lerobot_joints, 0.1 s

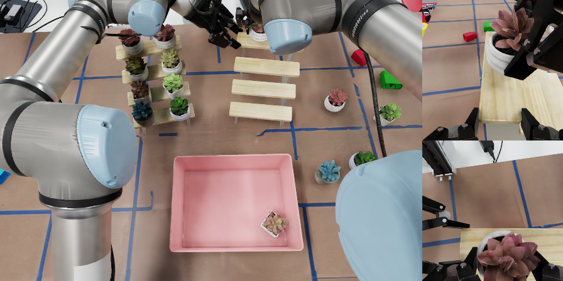R joints 100 -59 77 -129 -97 18, 755 -140 226, 37 -6 -93, -16 -99 0, 62. L joints -99 -146 -45 -79 40 91, 778 -81 178, -12 -76 -64, -99 15 0, 51. Camera 165 -18 802, 41 3 -91, -1 -100 -4
{"right_j1.pos": 100.2, "right_j2.pos": -59.1, "right_j3.pos": 76.7, "right_j4.pos": -129.4, "right_j5.pos": -97.4, "right_j6.pos": 17.8, "right_grip.pos": 71, "left_j1.pos": -98.5, "left_j2.pos": -146.2, "left_j3.pos": -45.5, "left_j4.pos": -78.8, "left_j5.pos": 40.2, "left_j6.pos": 91.0, "left_grip.pos": 59}

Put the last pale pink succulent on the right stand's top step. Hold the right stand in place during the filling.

{"right_j1.pos": 100.3, "right_j2.pos": -59.1, "right_j3.pos": 76.9, "right_j4.pos": -129.6, "right_j5.pos": -97.4, "right_j6.pos": 17.8, "right_grip.pos": 25, "left_j1.pos": -98.5, "left_j2.pos": -146.2, "left_j3.pos": -45.5, "left_j4.pos": -78.8, "left_j5.pos": 40.2, "left_j6.pos": 91.0, "left_grip.pos": 13}
